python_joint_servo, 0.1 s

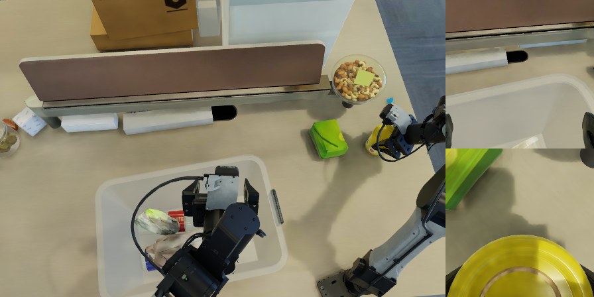R joints -50 120 93 -60 -33 -82, 335 -561 70, 44 31 -84, 56 -83 -1, 76. L joints -61 91 90 -35 -33 -22, 297 -35 304, 80 -33 -50, -38 -93 0, 98. Camera 112 30 951, 37 -14 -92, -35 -94 0
right.servo_j([-0.866, 2.090, 1.616, -1.040, -0.571, -1.439])
right.gripper.move(0.076)
left.servo_j([-1.060, 1.596, 1.563, -0.603, -0.572, -0.381])
left.gripper.move(0.098)

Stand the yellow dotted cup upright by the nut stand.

right.servo_j([-0.866, 2.091, 1.619, -1.040, -0.570, -1.439])
right.gripper.move(0.098)
